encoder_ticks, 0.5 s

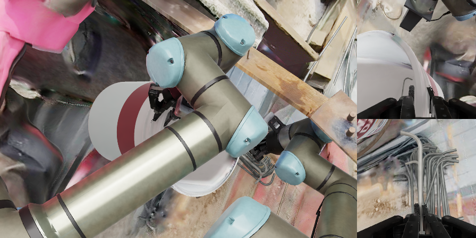R joints 85 -48 93 -125 -67 97, 631 -25 47, -12 42 -90, 96 -18 -21, 6. L joints 67 -80 83 -67 -83 -45, 466 193 380, -37 30 -88, -26 87 41, 21. Camera 189 -23 1242, 32 19 -93, 52 -85 0
3014,1501,3108,625,1290,3147,6,2807,1142,2994,1288,1109,1539,21

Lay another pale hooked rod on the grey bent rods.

3045,1528,3088,602,1224,3151,0,2807,1142,2994,1288,1109,1539,0
